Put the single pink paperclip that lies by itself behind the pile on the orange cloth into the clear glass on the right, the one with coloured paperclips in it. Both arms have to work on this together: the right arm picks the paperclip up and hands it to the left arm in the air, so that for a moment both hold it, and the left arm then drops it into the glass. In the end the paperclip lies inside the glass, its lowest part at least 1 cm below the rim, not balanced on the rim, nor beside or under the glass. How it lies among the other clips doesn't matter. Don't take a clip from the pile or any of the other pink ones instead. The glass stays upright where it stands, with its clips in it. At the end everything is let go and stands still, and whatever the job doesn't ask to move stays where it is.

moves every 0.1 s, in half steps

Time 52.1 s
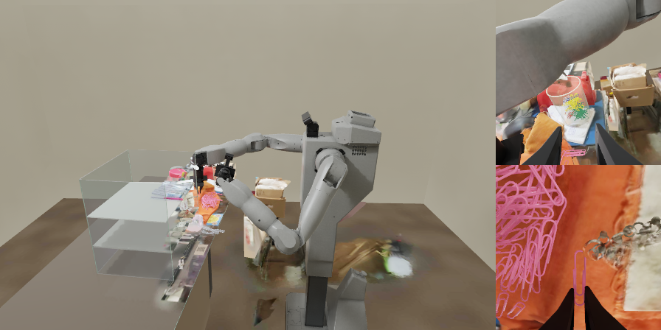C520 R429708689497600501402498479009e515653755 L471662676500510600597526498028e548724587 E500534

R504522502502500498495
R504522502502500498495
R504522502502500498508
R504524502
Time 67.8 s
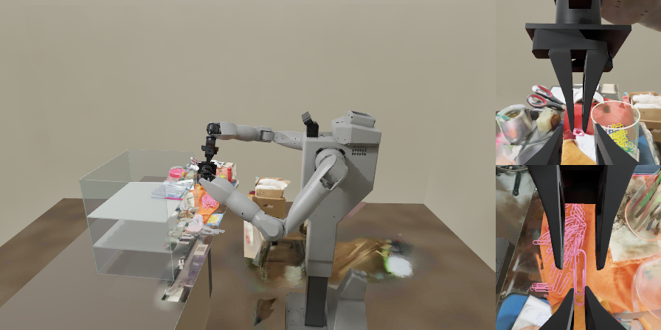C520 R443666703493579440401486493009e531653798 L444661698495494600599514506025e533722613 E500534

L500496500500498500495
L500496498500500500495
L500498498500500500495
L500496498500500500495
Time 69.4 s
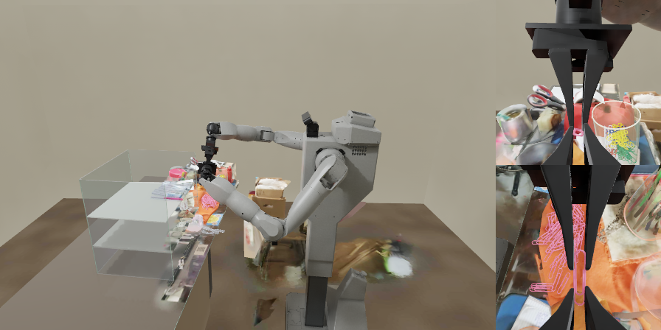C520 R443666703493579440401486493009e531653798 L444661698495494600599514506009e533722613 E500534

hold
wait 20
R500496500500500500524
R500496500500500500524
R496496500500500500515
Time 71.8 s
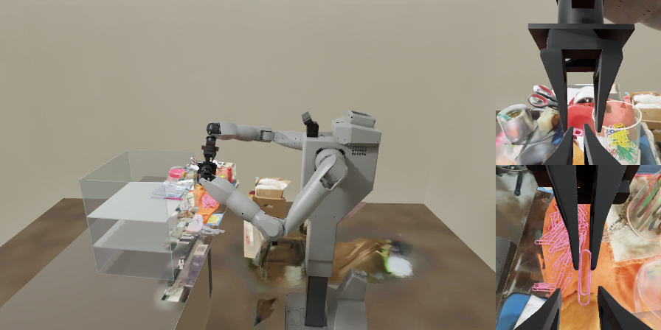C520 R444667703494580440401487492031e531653798 L443661698494494600599514506009e533722613 E500534

R496496500
R496496498
R496496500
hold
R502478514
R505460528
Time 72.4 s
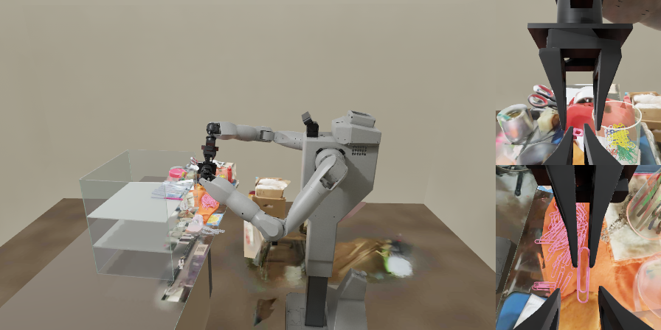C520 R444666704495580440401487492031e531652798 L443661698494494600599514506009e533722613 E500534

R516446540
R522438554
R526440555
R543460546 L503498510494502501500
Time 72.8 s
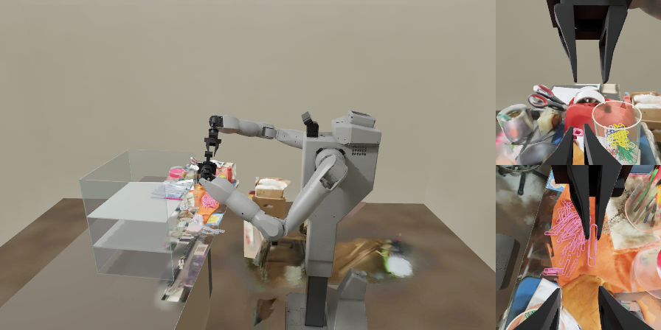C520 R448656713494579440401487492031e535648804 L443662698494495600599514506009e533721613 E500534

R560478536 L506498519488502503500
R566488531 L509496525486504504500
R566496533 L511492531480506504500
R569502529 L512494537474506505500
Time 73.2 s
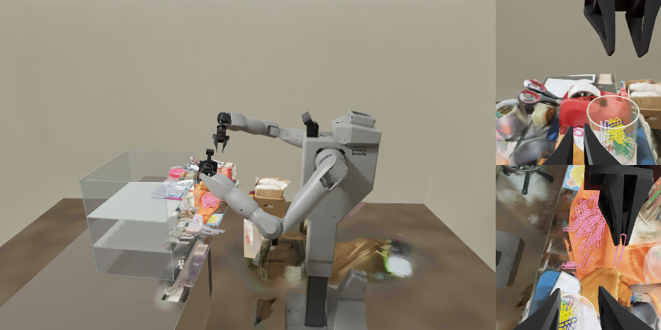C520 R461653718494579440401486492031e543648814 L445663704497506600599515502009e530718613 E500534

R569504527 L512490539473506507500
R567506527 L514486539475506507500
R569506527 L514488539473506507500
R569504527 L514490539475506507500
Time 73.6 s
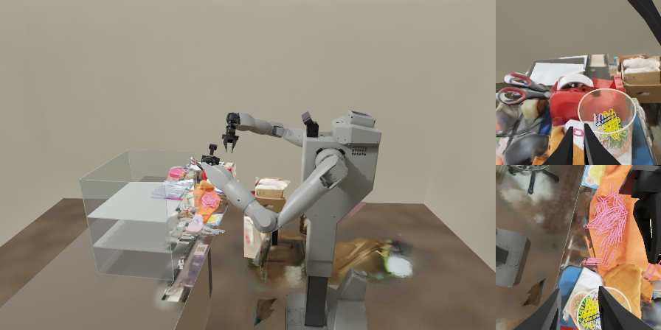C520 R475654722495579439401487491031e552650823 L449663713501525597598519494009e524710613 E500534

R569504527 L512490541475506507500
R569504527 L512490541475506507500
R569504525 L512490539474506505500
R569504527 L510488539474506505500
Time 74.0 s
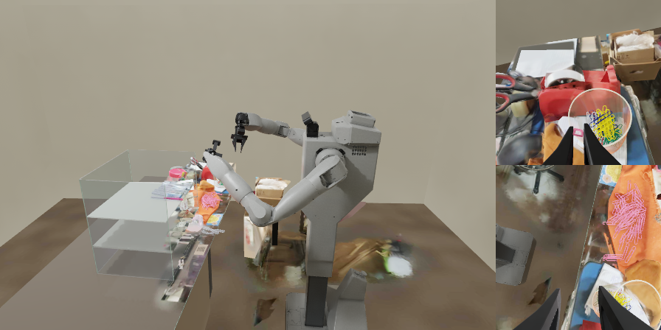C520 R488655726494579439401487491031e562651830 L452664721504542590597520486009e518701614 E500534

R571504526 L510490541473506507500
R569506527 L512488541475506507500
R557504524 L515498547471506507500
R549504521 L516512553465508508500
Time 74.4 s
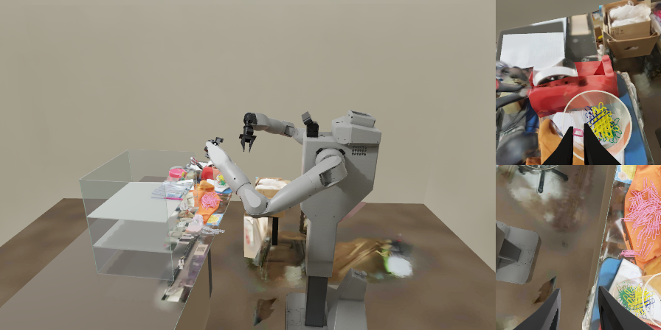C520 R500656730494579439401487491031e572652836 L454665728506558582596521479009e513692617 E500534

R527500511 L513532543461510508500
R511500507 L509534529465508508500
Re509486505 L501520512479504506500
Re508486503 L496518502486502504500e491468493
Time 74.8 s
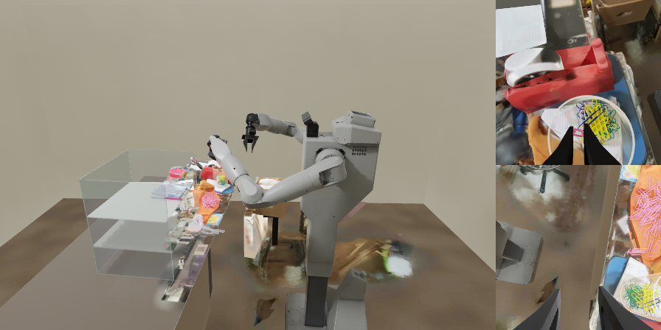C520 R504658731495579439401488492031e576652838 L457674736507576565593519468009e508682622 E500534

R500494500 L496528498490502501500e495476489
R498488502 L495524494490502503500
L496514496494500503500
L496512496494500501500
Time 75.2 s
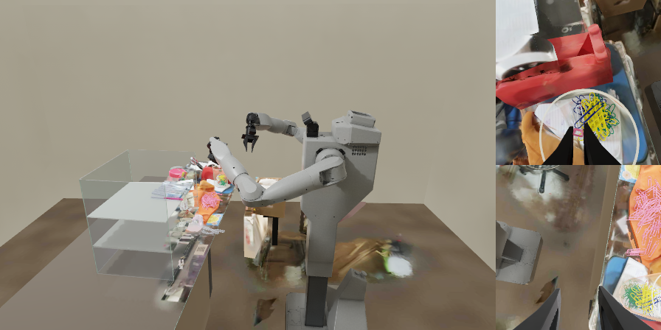C520 R504657731494579439401487492031e576651838 L457679735507579560592518466009e508680621 E500534

L498510498
L498508500
Re506486503 L500508500e499490490
Re508484503 L500514500e501490488
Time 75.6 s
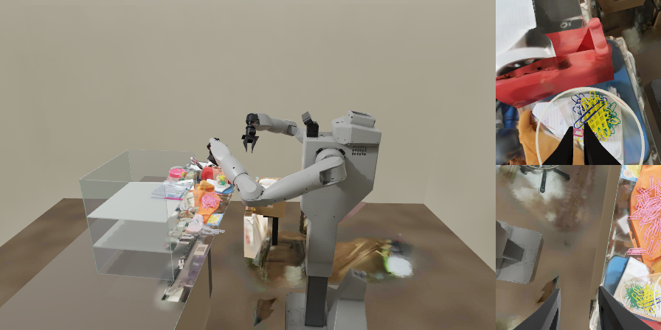C520 R504658731495580440401488492031e576650838 L457682735508580559592517465009e508680620 E500534

R500492502 L500514496
R500490500 L496504496
L498498498
L498496500
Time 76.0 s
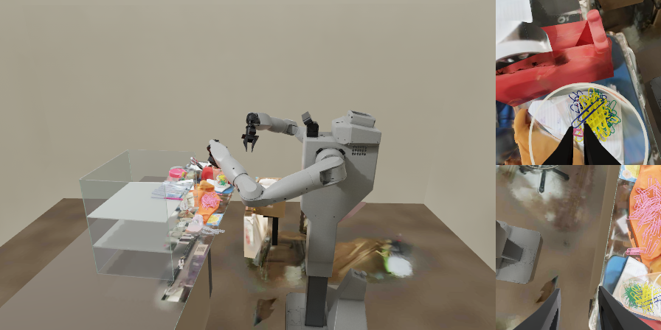C520 R504657731494579439401487492031e577649838 L456684735507581559592516465009e508679619 E500534

L498496500
L498496500
L500496500
L500496500
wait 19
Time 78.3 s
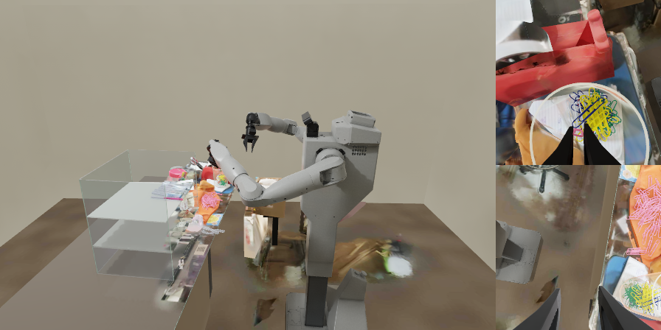C520 R504657731494579439401487492031e577649838 L456683735507581559592517466009e508679619 E500534

L500496500500500500520
L500496500500500500520
L500498500500500500513
hold
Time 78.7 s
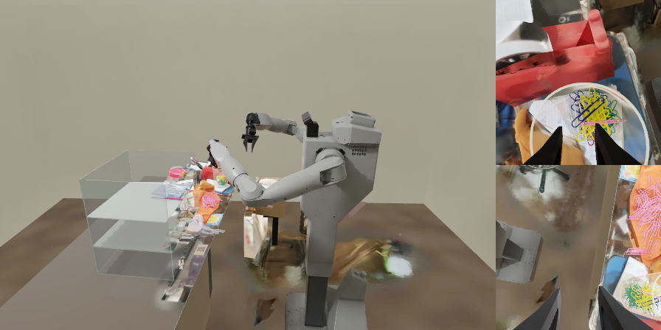C520 R504657731494579439401487492031e577649838 L456683735507581559592517466027e508679619 E500534

hold
hold
hold
L500478500
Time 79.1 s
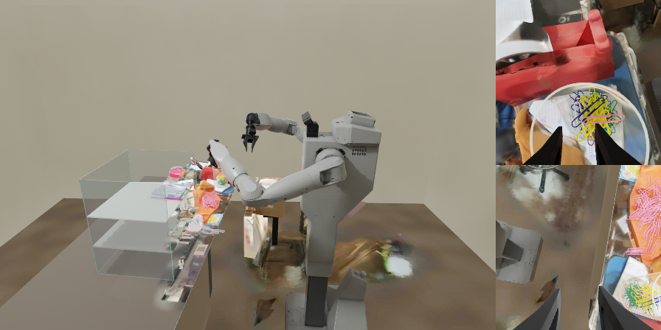C520 R504657731494579439401487492031e577649838 L456683735507581559592517466027e508679619 E500534

L500458500
L501430494
L503404488
L505402471
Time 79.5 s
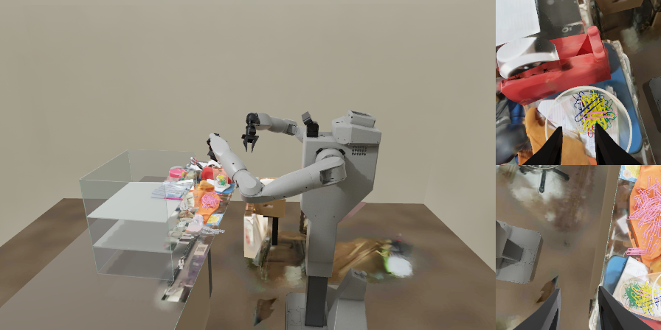C520 R504657731494579439401487492031e577649838 L457671733507581559592517465027e506673618 E500534

L506410459
L503436457e497444456
L504458465e499450458
L502476480
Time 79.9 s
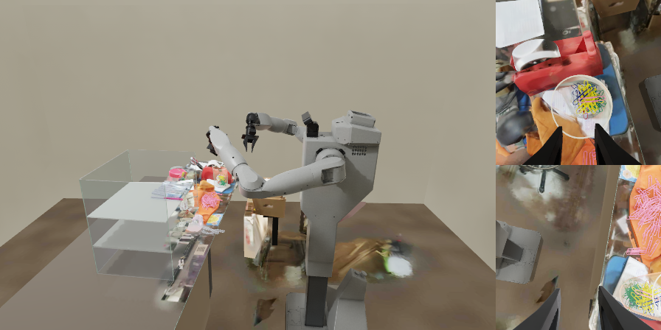C520 R504657731494579439401487492031e577649838 L457660726507580559592517466027e506664612 E500534

L499488492
hold
L504498504
L502498502
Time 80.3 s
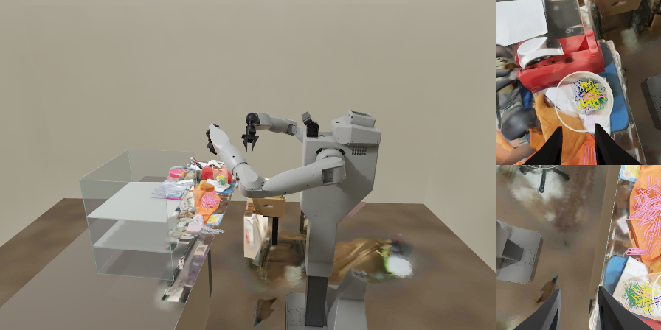C520 R504657731494579439401487492031e577649838 L457659725506580559592518466027e506663611 E500534

hold
hold
hold
hold
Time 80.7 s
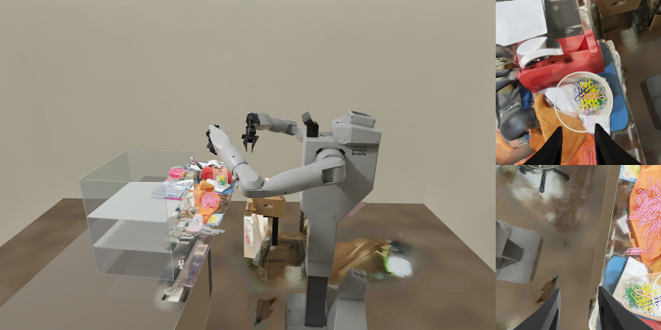C520 R504657731494579439401487492031e577649838 L457659725506580559592517466027e506663611 E500534

hold
hold
hold
hold
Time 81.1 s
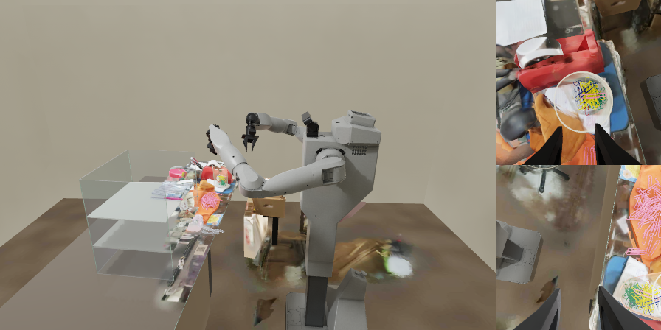C520 R504657731494579439401487492031e577649838 L457659725506580559592517466027e506663611 E500534

hold
L500496500
hold
hold
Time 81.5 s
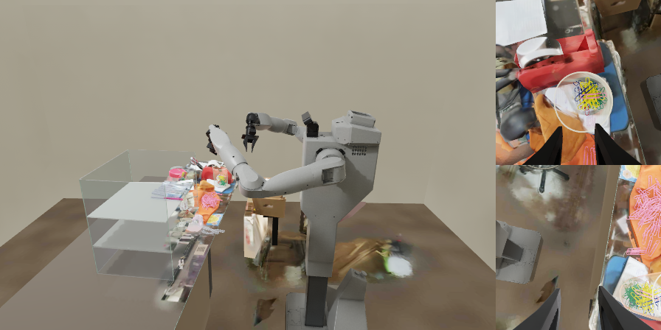C520 R504657731494579439401487492031e577649838 L457659725506580559592517466027e506663611 E500534

hold
hold
hold
hold
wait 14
done
